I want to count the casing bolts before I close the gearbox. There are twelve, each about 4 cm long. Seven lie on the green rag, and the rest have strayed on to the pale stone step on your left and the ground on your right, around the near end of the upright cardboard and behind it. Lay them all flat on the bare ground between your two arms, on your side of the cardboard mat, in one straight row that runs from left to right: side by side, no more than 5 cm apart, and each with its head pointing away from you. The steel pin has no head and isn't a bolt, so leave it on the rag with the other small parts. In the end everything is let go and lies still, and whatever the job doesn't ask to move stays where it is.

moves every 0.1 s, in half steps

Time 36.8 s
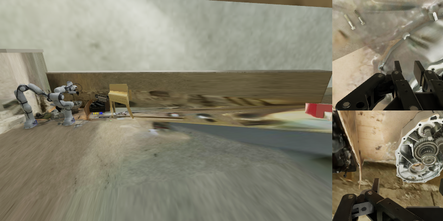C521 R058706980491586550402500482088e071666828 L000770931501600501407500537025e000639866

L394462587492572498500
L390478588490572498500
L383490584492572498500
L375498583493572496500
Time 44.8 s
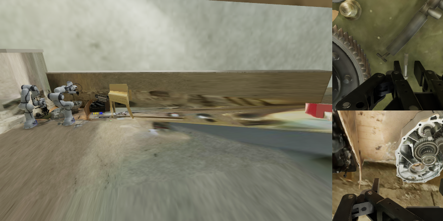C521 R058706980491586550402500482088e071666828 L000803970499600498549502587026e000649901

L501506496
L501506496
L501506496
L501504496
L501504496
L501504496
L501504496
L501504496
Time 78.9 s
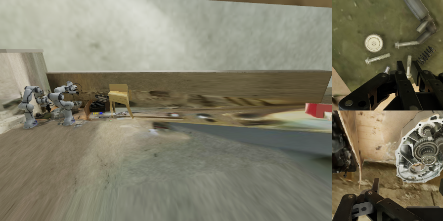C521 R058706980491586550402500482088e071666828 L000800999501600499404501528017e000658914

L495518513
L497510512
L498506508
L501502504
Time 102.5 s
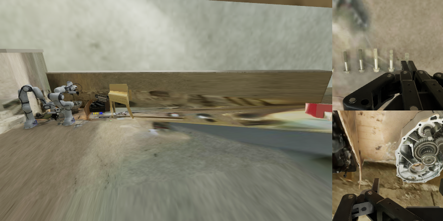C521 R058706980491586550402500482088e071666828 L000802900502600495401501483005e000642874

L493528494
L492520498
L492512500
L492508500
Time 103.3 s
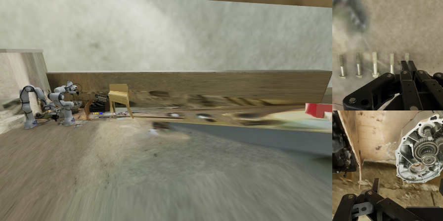C521 R058706980491586550402500482088e071666828 L000806900502600495402501482005e000644878

L493498496
L493498494
L493498494
L493498496
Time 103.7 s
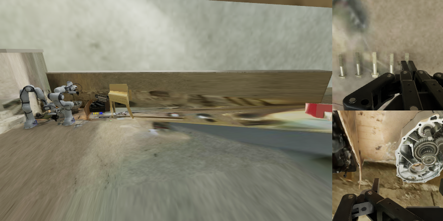C521 R058706980491586550402500482088e071666828 L000806900501600496402500482005e000644878

L492498498
L494498499
L496496501
L498496502
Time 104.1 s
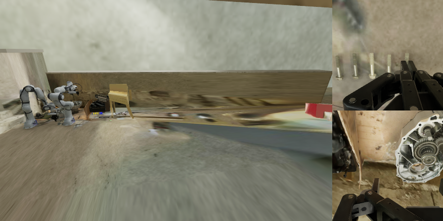C521 R058706980491586550402500482088e071666828 L000806900500600496402499481005e000644878

L500496502
L500496502
L500496502
L500496502
L500496502
L500496502
L500496500
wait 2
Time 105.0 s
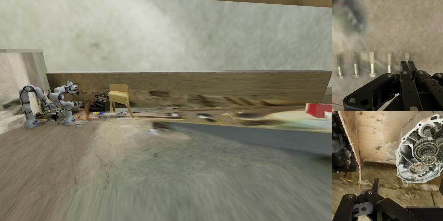C521 R058706980491586550402500482088e071666828 L000806900501600496402500481005e000644877

hold
hold
hold
L500502500500500500514
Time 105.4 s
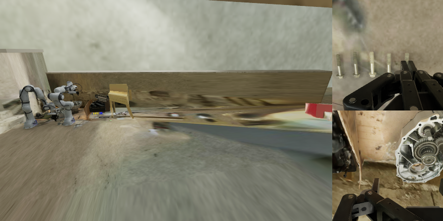C521 R058706980491586550402500482088e071666828 L000805900501600496402500482005e000644877

L500502500500500500512
L500502500500500500512
L500500500
L500486500
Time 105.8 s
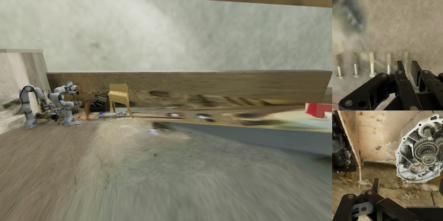C521 R058706980491586550402500482088e071666828 L000805900501600496402500482017e000644877

L500470500
L499440506500502500500
L494412509500506502500
L477384538500520502500
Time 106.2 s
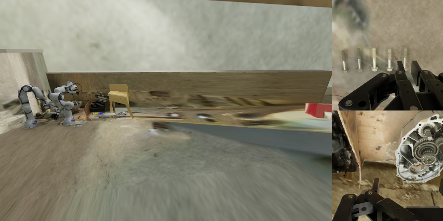C521 R058706980491586550402500482088e071666828 L000799901499600497401499483017e000641872

L463368565500534500500
L446362586498544500500
L437364597496548499500
L430378601496554499494
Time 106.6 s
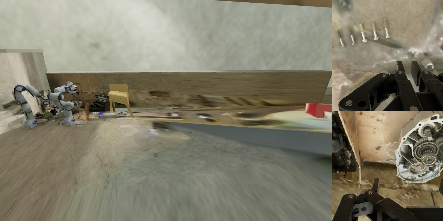C521 R058706980491586550402500482088e071666828 L000780914498600498400498503017e000638859

L429392605496558501494
L419418613496562501494
L414436620495562503500
L408458627495562503500
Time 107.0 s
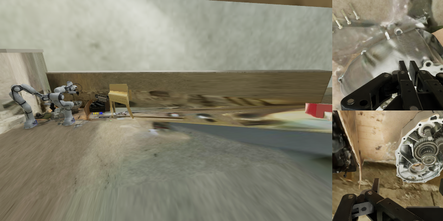C521 R058706980491586550402500482088e071666828 L000768930497600499405497531011e000639853

L404474628493564505500
L399486629493564505500
L397498629493564505500
L394508632492562506500
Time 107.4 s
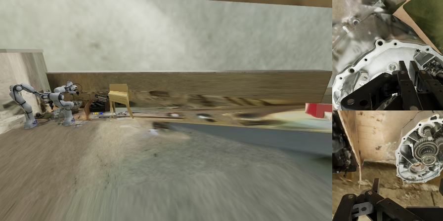C521 R058706980491586550402500482088e071666828 L000764947496600501419496558011e000639856

L390516633490564508500
L388522635492564508500
L385526636492566508500
L382536633492566506500
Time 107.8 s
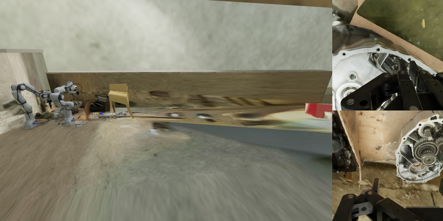C521 R058706980491586550402500482088e071666828 L000764963494600500440496580011e000639865

L380546633494568507500
L383568629494568507500
L388586624494568507500
L403598611492560506500
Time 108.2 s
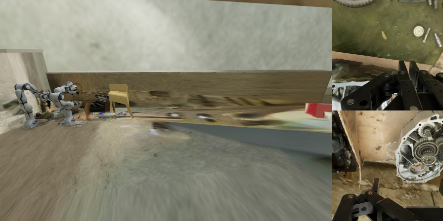C521 R058706980491586550402500482088e071666828 L000771979492600502470495595011e000640878

L416604602493554505500
L431598587493544505500
L442588575493538503500
L458574560496528501500
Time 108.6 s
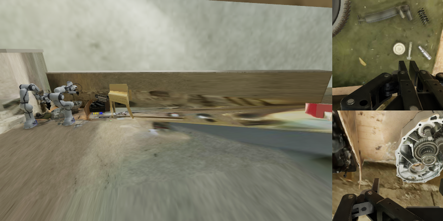C521 R058706980491586550402500482088e071666828 L000782988489599502491497600011e000645893

L473562547496520499500
L486548536497514497500
L493540529497510497500
L499530524499506496500
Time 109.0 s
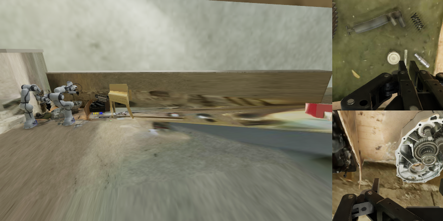C521 R058706980491586550402500482088e071666828 L000787991488599502496498600011e000648899

L499524522499504496500
L500522520499504496500
L500522518499504496500
L500522518497506495500
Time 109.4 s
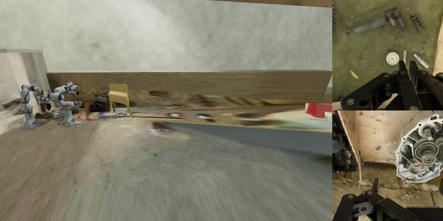C521 R058706980491586550402500482088e071666828 L000787991488599502496497600011e000648900

L502522519497506497500
L500520516
L499516514
L500510508
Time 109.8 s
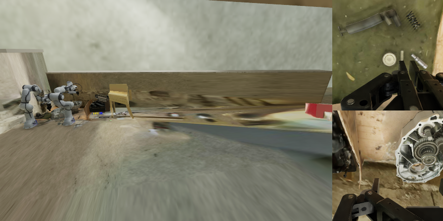C521 R058706980491586550402500482088e071666828 L000790993489599501498498600011e000650903

L500502502
L500496498
L501492496
L501492494
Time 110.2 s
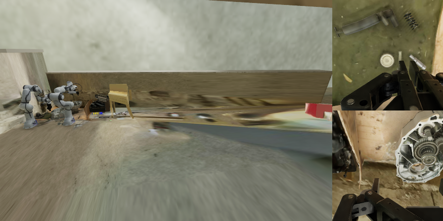C521 R058706980491586550402500482088e071666828 L000791994489599501498499600011e000651904

L501492494
L502494492
L502494492
L502494492
L501492494
L501494494
L501496494
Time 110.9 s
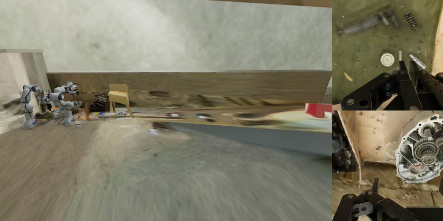C521 R058706980491586550402500482088e071666828 L000790994489599501498499600011e000650903

L501498494
L499502494
L499502496
hold
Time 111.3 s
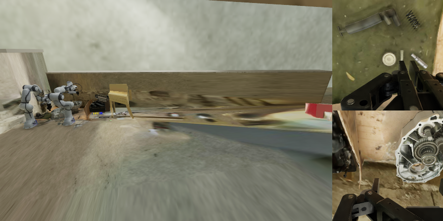C521 R058706980491586550402500482088e071666828 L000790993489599501498499600011e000650903

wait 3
L488520506
L478536505
L478538507
L479550510
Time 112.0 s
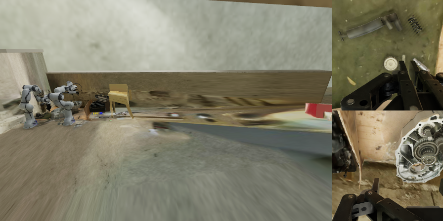C521 R058706980491586550402500482088e071666828 L000792992490599501498499600011e000650904

L483554513502498500500
L488550516
L491548514
L495542513
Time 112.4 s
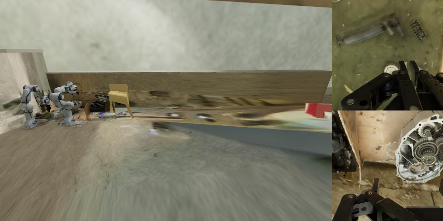C521 R058706980491586550402500482088e071666828 L000796992490599501498499600011e000652907

L496536516
L498530516
L498526516
L498524516
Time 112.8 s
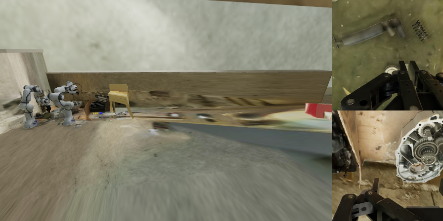C521 R058706980491586550402500482088e071666828 L000798992490599501498499600011e000653908

L498522516
L498522516
L498524516
L498524516
L498524516
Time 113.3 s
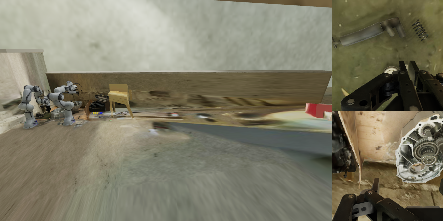C521 R058706980491586550402500482088e071666828 L000799993490599502498498600011e000654909

L497518514
L497512512
L498506508
L499502506
